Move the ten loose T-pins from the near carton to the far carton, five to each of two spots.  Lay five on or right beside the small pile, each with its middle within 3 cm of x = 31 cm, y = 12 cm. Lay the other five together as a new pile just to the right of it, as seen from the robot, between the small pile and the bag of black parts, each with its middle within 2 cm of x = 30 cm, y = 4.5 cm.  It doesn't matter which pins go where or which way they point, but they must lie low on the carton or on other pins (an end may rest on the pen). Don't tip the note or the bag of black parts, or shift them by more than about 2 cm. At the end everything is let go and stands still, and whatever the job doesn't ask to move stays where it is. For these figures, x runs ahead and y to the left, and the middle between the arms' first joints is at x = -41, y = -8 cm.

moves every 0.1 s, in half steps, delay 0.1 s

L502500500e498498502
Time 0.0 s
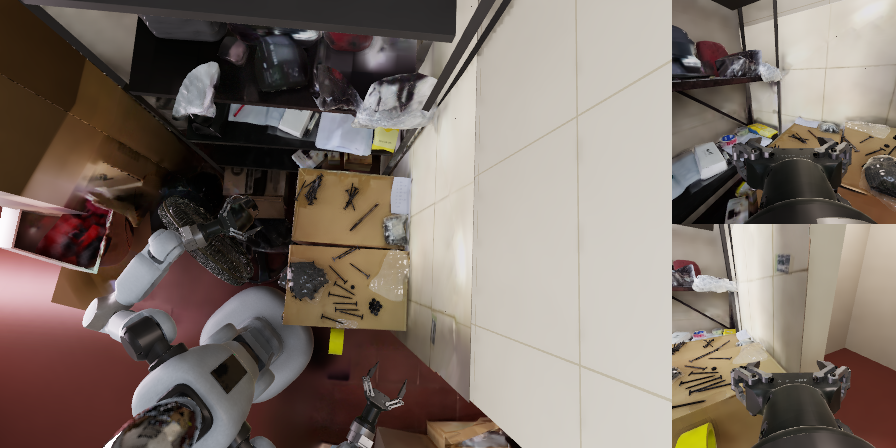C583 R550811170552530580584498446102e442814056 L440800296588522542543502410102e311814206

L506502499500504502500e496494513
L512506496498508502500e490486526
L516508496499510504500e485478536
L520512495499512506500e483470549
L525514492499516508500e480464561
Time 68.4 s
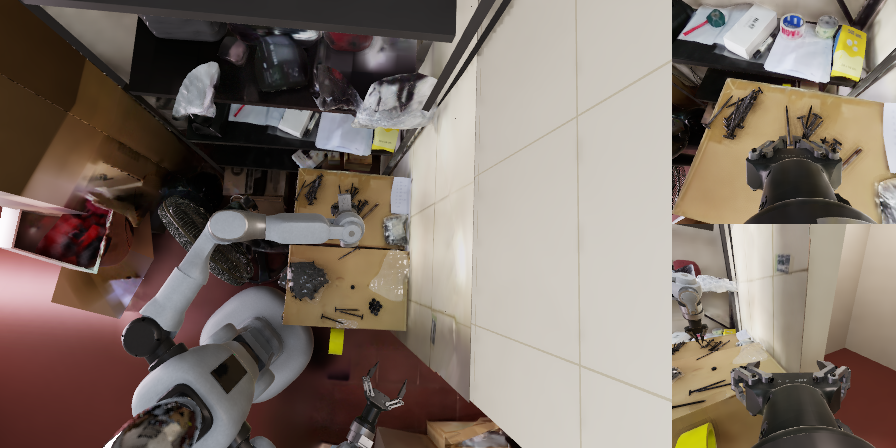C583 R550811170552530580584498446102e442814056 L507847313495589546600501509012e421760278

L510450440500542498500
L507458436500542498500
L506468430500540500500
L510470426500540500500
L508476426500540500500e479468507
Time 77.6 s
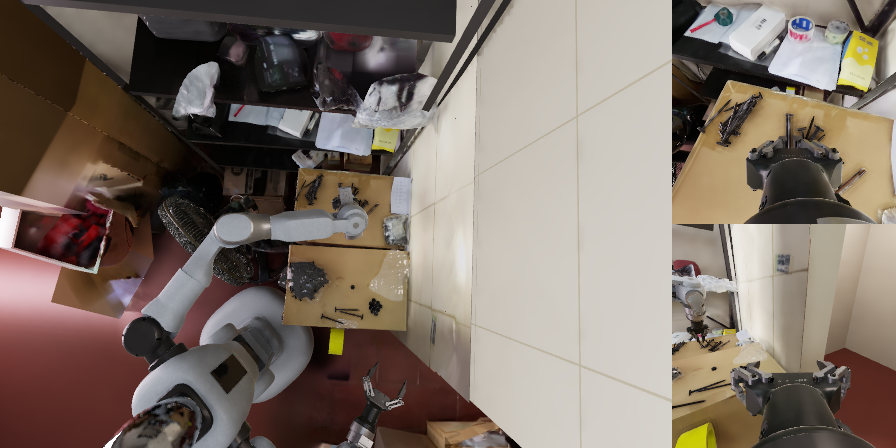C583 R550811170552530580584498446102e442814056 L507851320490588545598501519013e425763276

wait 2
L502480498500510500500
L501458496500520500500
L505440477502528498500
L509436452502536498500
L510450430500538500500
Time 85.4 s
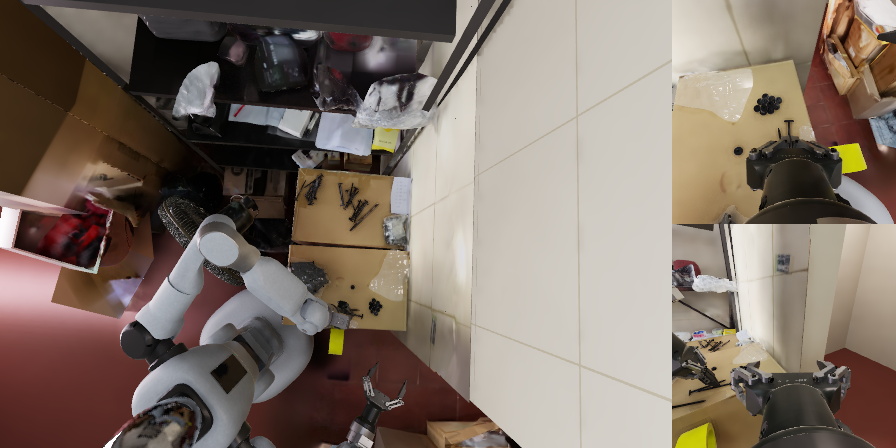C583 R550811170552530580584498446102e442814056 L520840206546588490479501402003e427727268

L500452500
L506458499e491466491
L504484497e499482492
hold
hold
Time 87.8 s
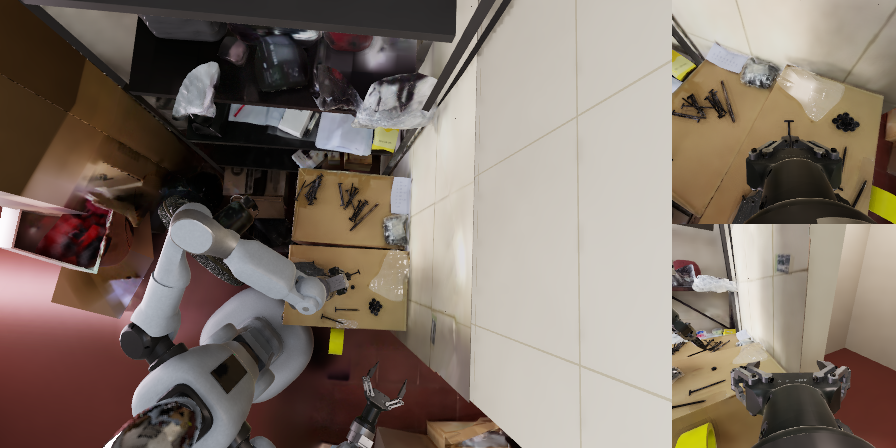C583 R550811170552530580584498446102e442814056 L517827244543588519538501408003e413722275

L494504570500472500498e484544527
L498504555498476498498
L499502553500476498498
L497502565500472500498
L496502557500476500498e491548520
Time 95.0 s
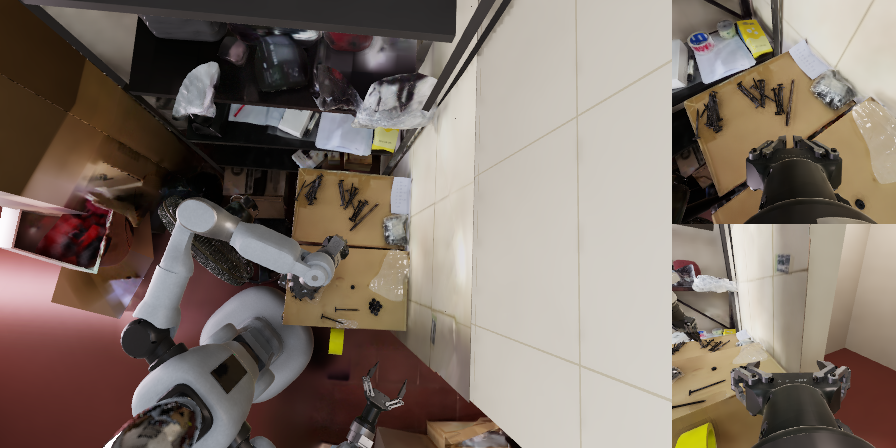C583 R550811170552530580584498446102e442814056 L510830274528589537579501438013e407747285

L502490431500526498500
L504490427500528498500e505480495
L504492429500528500500e507482495
L500496431500528500500
L502496429500528500500
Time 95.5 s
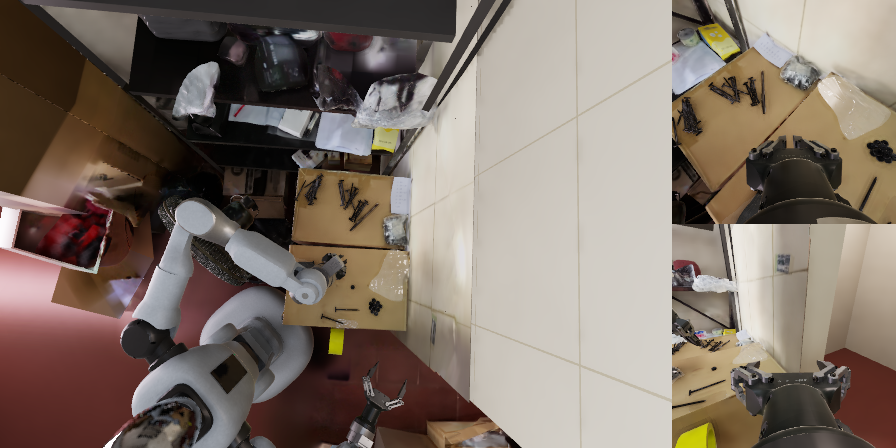C583 R550811170552530580584498446102e442814056 L511828257536589529562501421013e408744284

L500494431500526500500
L504492431500526500500
L502494427500528500500
L504494431500526498500
L503498433500526498500
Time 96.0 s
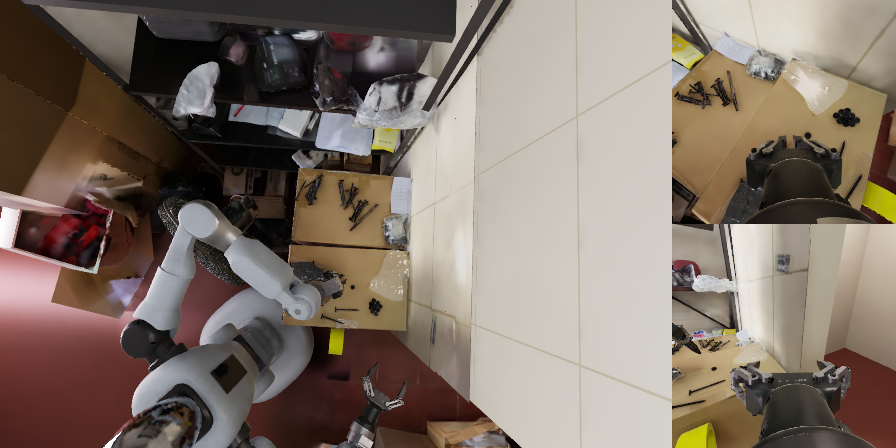C583 R550811170552530580584498446102e442814056 L511828239542589520541501409013e411743283

L502500427500530500500
L500502429500528500500
L501508435500524500500
L499514439500524500500
L500516445500522500500
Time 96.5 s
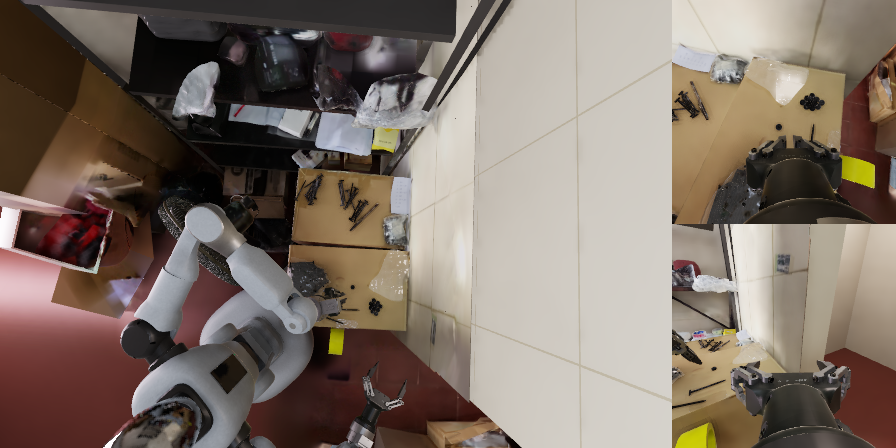C583 R550811170552530580584498446102e442814056 L512828222546588510519501402013e416743281

L498516460500516500500
L498520470500512502500e513484490
L497520478500510502500e511480490
L500514488500508500500
L501514492500508500500
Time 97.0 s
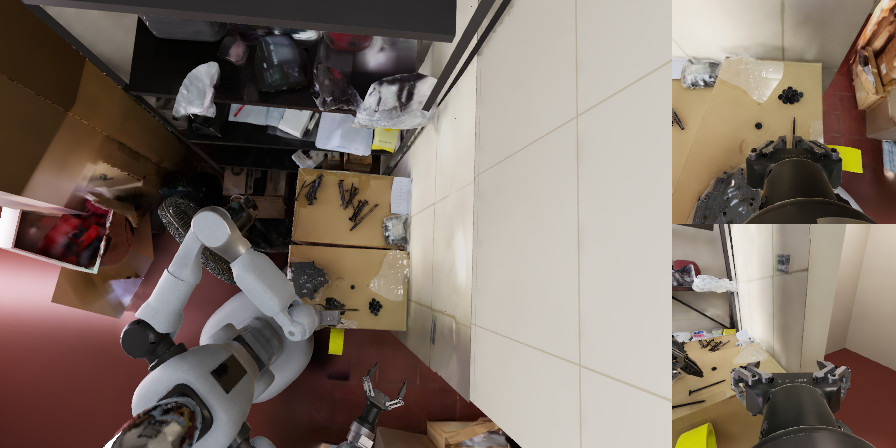C583 R550811170552530580584498446102e442814056 L512832213547588504506501400013e419742278

L499514490500506500500
L499514490500506502500e509480491
L498514488500506502500e510474488
L501510494500504500500
L502508498
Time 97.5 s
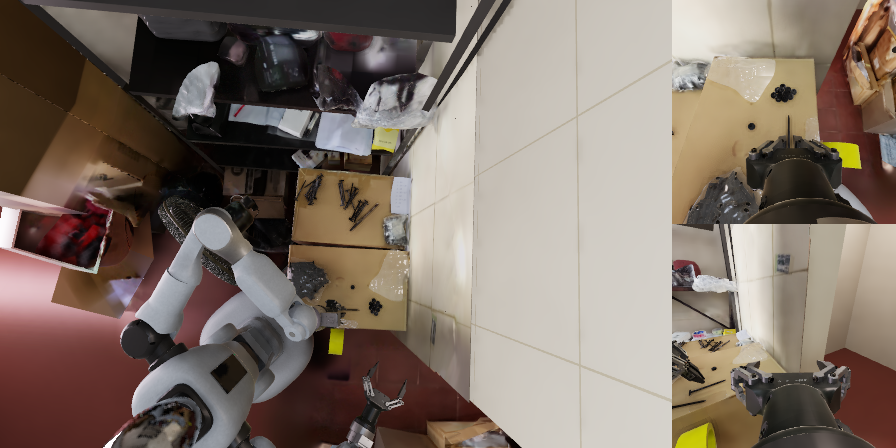C583 R550811170552530580584498446102e442814056 L512835210547588501500501400013e421740277

L500504500
hold
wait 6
L500506500
L500512500
L500516500500502500500
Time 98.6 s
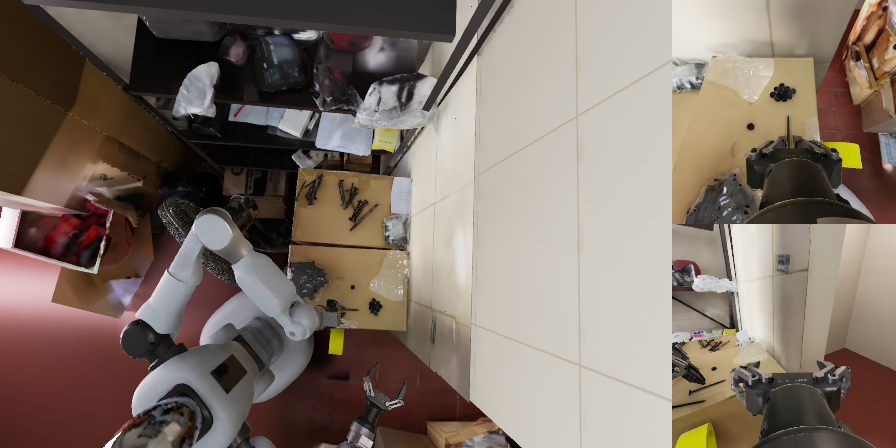C583 R550811170552530580584498446102e442814056 L512836210547588500500501400013e421740277

L500516500e505488493
L498516500e507484493
L500508502
L502504500
L502504498
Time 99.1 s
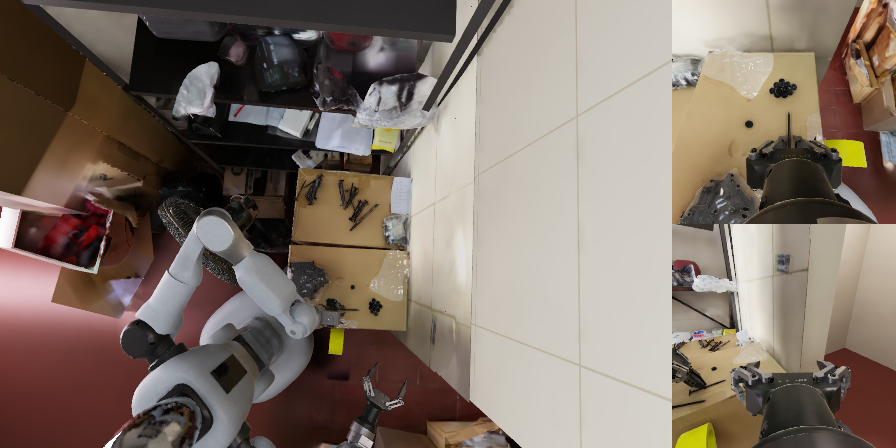C583 R550811170552530580584498446102e442814056 L512840211547588500499501400013e422739276

L502506498
L500508498e507488493
L500508498e507486493
L500500500
hold
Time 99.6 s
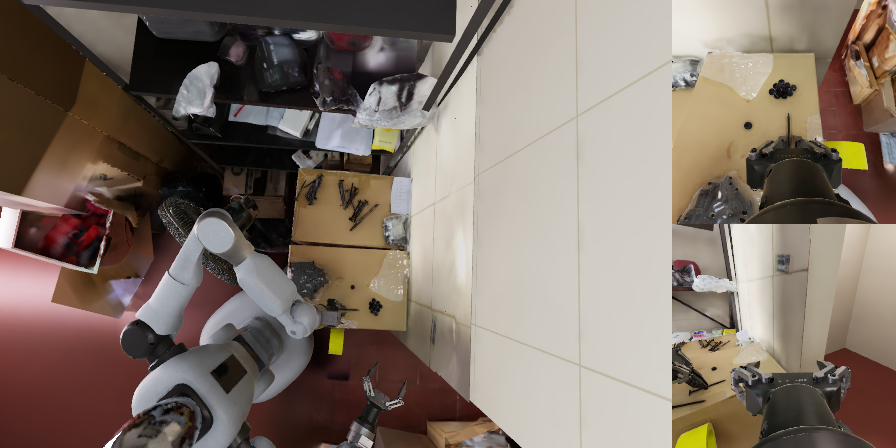C583 R550811170552530580584498446102e442814056 L513840210547588500499500400013e422738276

hold
hold
L500500500500500500487
L500500500500500500487
L500498500500500498494
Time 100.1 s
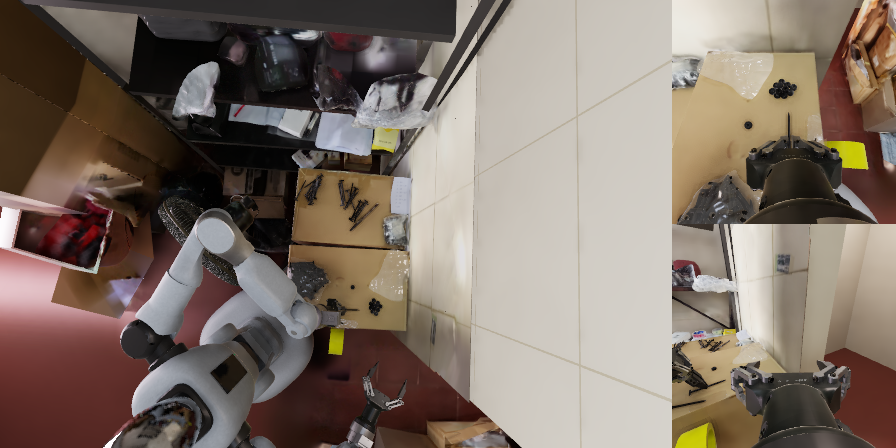C583 R550811170552530580584498446102e442814056 L513840211547588500499500400005e422738276

hold
L500474500
L502450500
L506460499e493466495
L504486499e499482494
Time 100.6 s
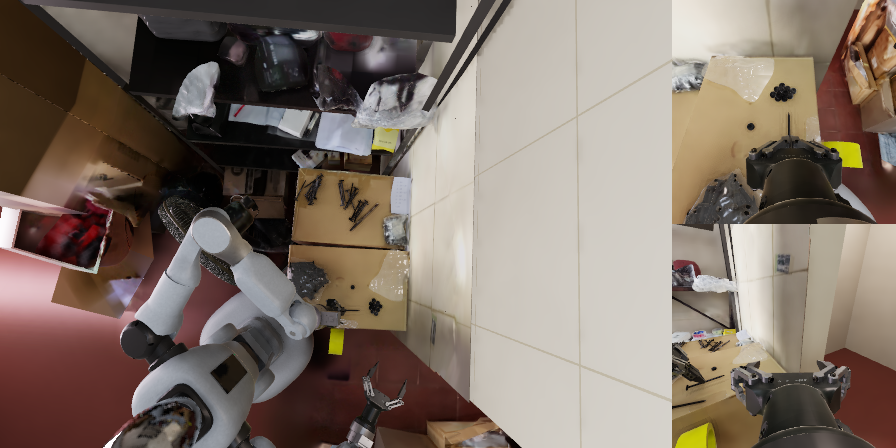C583 R550811170552530580584498446102e442814056 L513835211547588500499500400003e421735276

hold
hold
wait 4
L499482520500490500498
L498464541500480500498
L503462560500476500498
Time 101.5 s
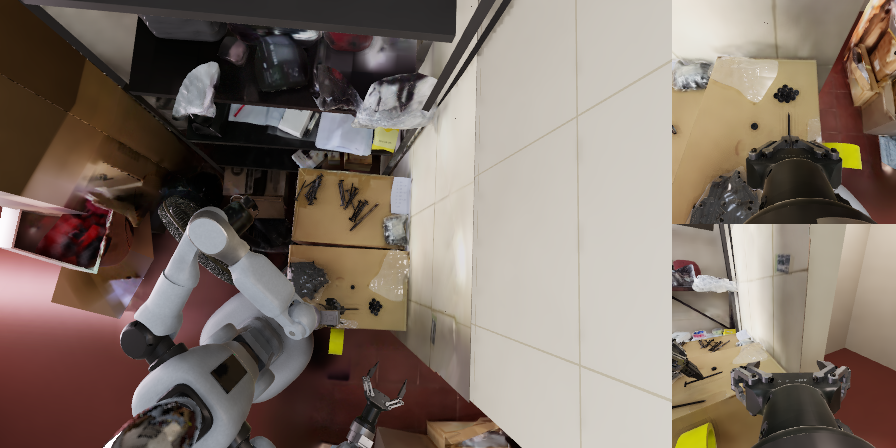C583 R550811170552530580584498446102e442814056 L512833213547588502504500400003e420732276

L501474566500476500498
L502482574502474500498
L501490575502474500498
L499496575500474500498
L497500577500474500498
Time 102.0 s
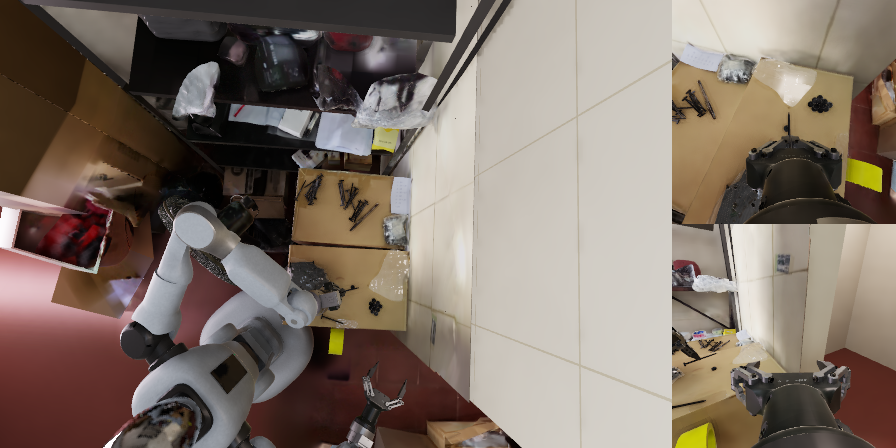C583 R550811170552530580584498446102e442814056 L512828231545588512526500403003e413729278

L501500548500484500498
L501500546500484500498e486526514
L499502563500478500498e480532519
L499504575500474500498
L502500542500484500498
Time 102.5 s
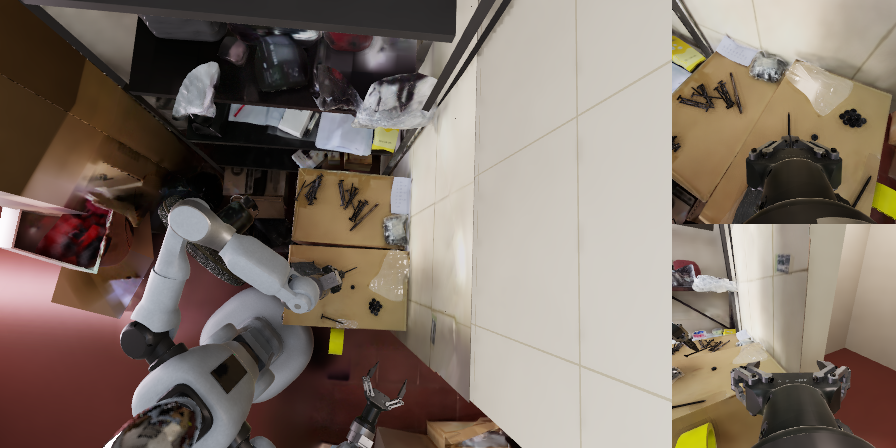C583 R550811170552530580584498446102e442814056 L511828246542588521544500410003e408733282

L500502544500484500498
L497506561500478500498e486530514
L495508579500474500498e482538517
L500504542498484500498
L502502544500484500498
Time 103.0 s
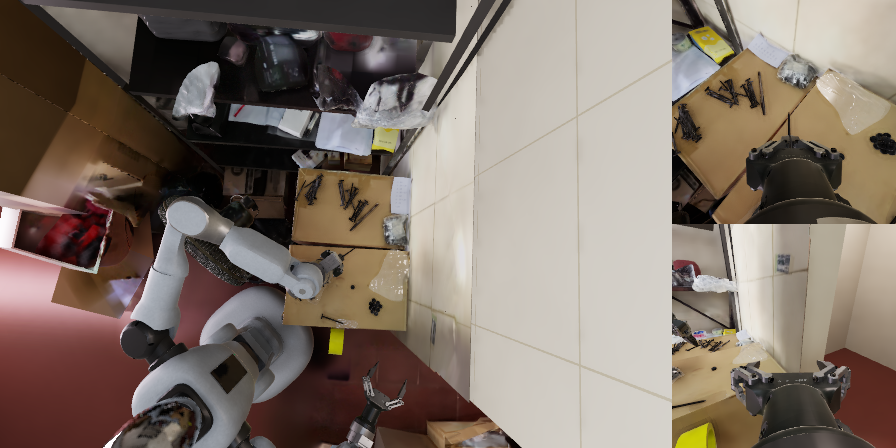C583 R550811170552530580584498446102e442814056 L510829261537589528559501419003e405738284

L500504559500478500498
L497508577500474500498e489530510
L497506549500484500498e491532509
L498504545500484500498
L500504559500478500498
